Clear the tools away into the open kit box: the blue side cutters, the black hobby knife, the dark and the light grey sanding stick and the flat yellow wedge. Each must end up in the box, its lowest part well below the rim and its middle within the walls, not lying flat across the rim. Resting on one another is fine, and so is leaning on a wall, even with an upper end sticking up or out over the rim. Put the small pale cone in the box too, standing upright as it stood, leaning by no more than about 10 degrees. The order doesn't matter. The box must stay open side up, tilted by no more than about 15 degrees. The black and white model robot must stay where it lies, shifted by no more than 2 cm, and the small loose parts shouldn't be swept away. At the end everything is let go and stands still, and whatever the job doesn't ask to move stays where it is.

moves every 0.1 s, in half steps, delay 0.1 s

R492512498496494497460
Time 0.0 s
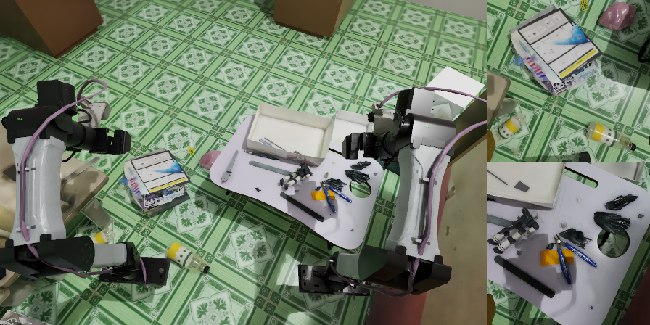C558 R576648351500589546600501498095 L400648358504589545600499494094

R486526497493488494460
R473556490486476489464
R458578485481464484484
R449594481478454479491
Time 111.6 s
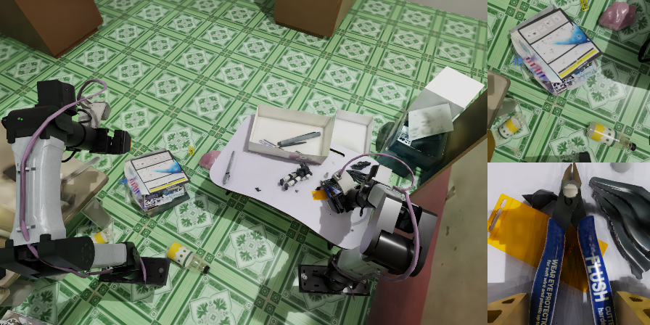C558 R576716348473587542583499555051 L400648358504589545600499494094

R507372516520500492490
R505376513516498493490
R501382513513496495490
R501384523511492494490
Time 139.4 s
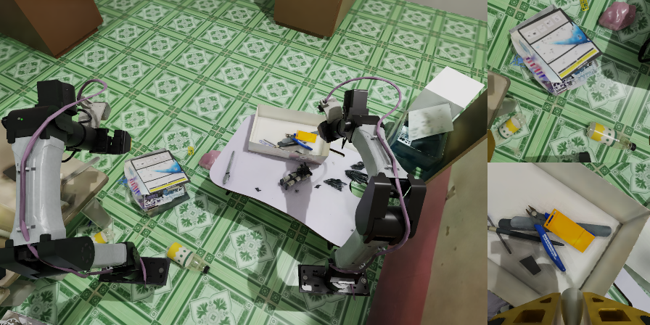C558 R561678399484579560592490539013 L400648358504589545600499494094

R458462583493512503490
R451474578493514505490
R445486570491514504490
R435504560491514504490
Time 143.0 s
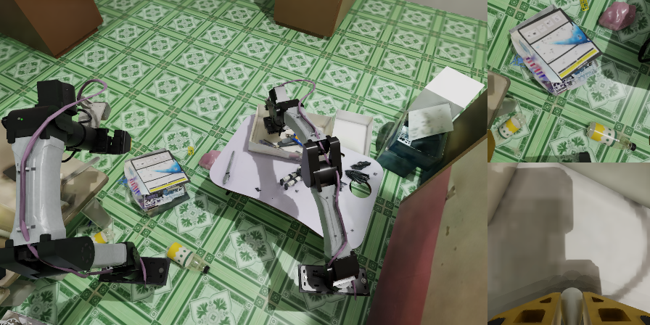C558 R522718425488591540596501528013 L400648358504589545600499494094

R501530494
R501524496
R503518496
R503514495
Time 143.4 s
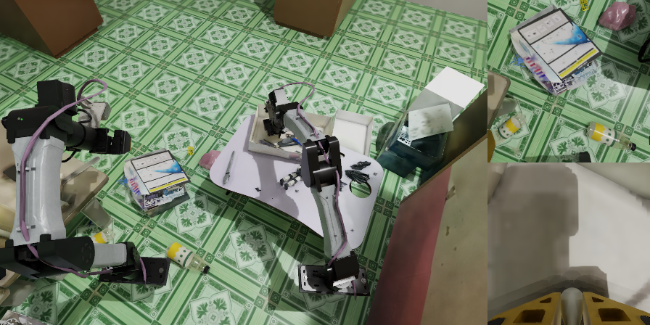C558 R522720425488591540596501528013 L400648358504589545600499494094

R503512495
R504512493
R504512493
R504512493
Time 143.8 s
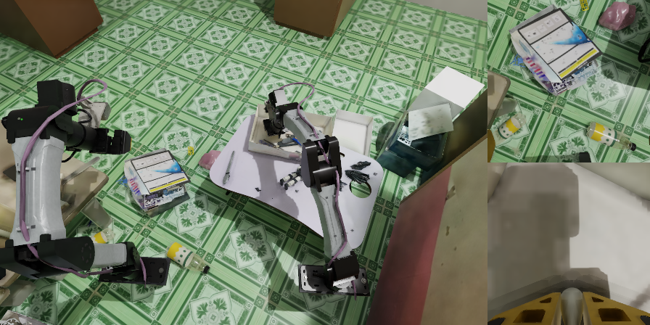C558 R522721425488591540596501528013 L400648358504589545600499494094

R501506496
R503504496
R501504494
R501504494
R501504494
R503504495
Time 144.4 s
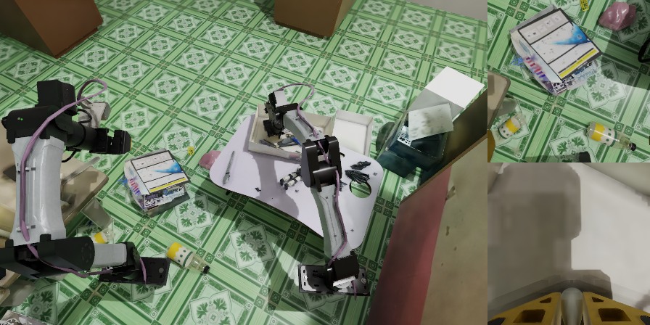C558 R522721425487591541596501528013 L400648358504589545600499494094

R501504494
R501504494
R501504494
R501504494
R501504494498500500520
R501504494498500500520
R501502496498500500516
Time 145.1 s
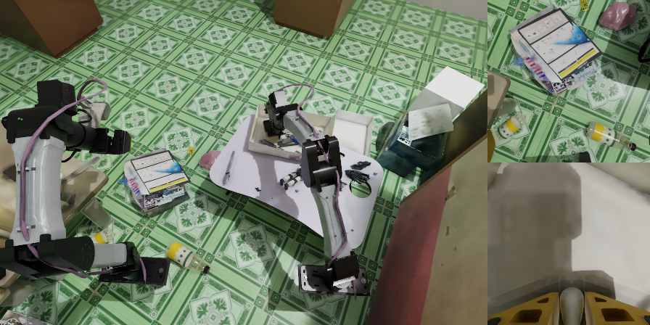C558 R522722424487591540596501528031 L400648358504589545600499494094

R504498501
R504498501
R504498501
R502484498
R502468498504500499500
R503440496508500500500
R506412493510500502500
R508376481512500502500
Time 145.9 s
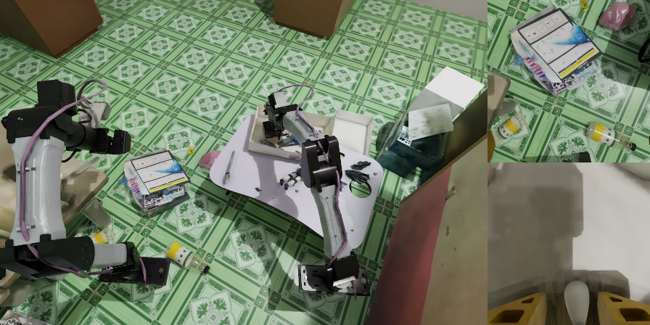C558 R523722421488592537596501528031 L400648358504589545600499494094

R506338481518500504500
R508326471518500504500
R512334464514500503500
R512372462510500502500
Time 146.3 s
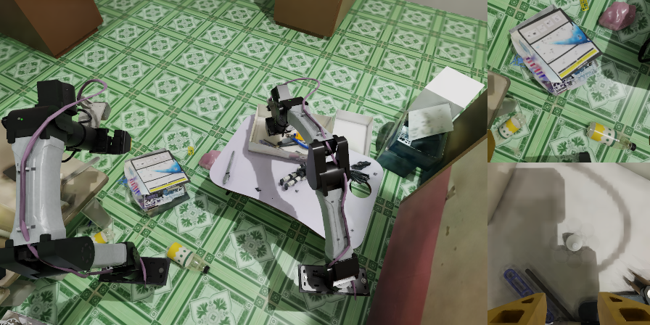C558 R525702414488592538596501528031 L400648358504589545600499494094

R512410464504500501500
R506442479
R503454495508500502500
R499454506512500502500
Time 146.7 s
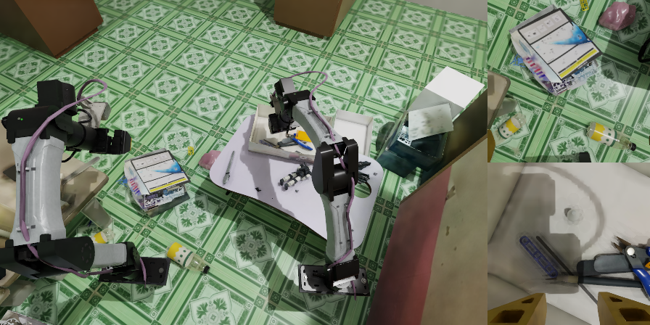C558 R526698409489594533596501528031 L400648358504589545600499494094

R498452512514500503500
R497448516516500503500
R496446518518500504500
R496448518518500504500
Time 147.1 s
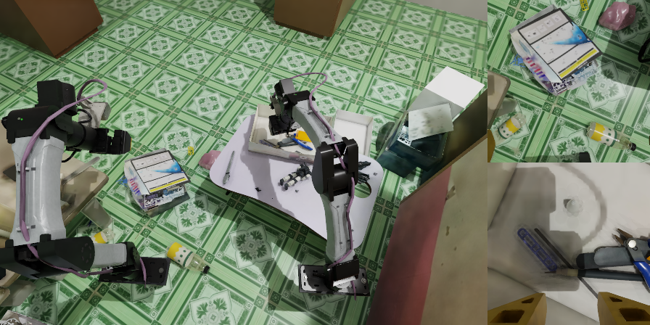C558 R526697409489593534596501528031 L400648358504589545600499494094

R496454518515500505500
R497470516511500504500
R496490511
R497504505
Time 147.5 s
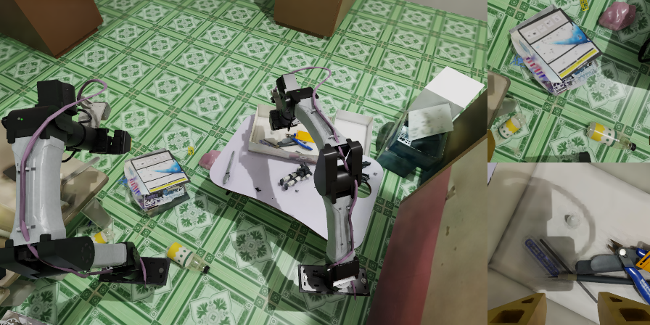C558 R526692411488591540596500528031 L400648358504589545600499494094

R497506504
R498506502
R498506500
R498508500
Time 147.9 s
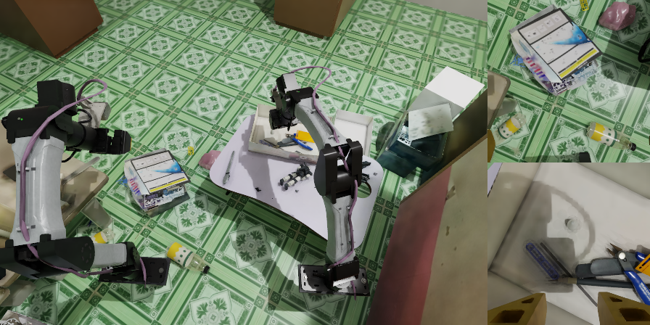C558 R526691411488591540596500528031 L400648358504589545600499494094

R500508500
R500506500
R500506500
R498506500
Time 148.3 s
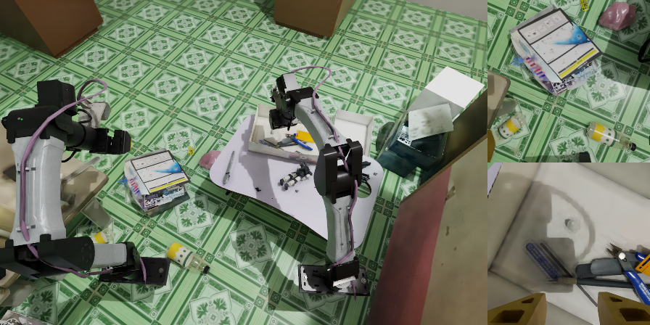C558 R526691411488591540596500528031 L400648358504589545600499494094

R500506500
R500508500
R500508498
R500508498
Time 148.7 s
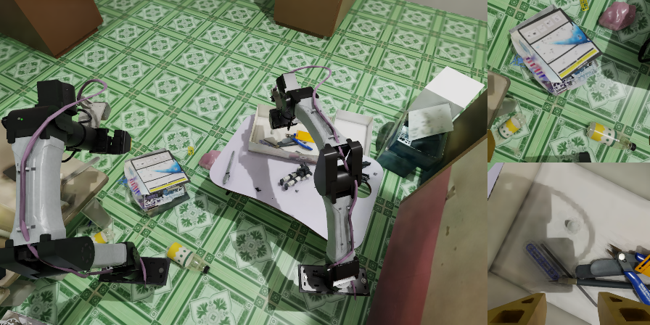C558 R526691411488591541596500528031 L400648358504589545600499494094

R500508498
R500508498
R500508498
R500508498
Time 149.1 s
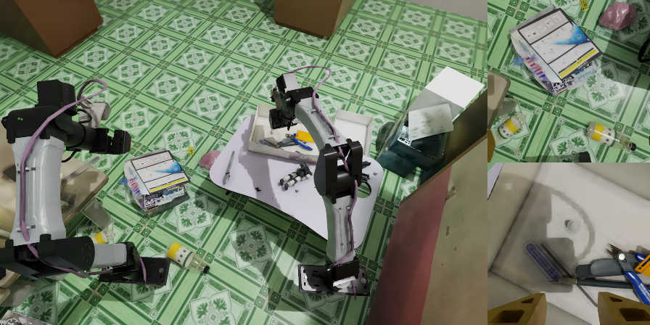C558 R526691411488591541596500528031 L400648358504589545600499494094

R500508498
R500508498
R502508498
done
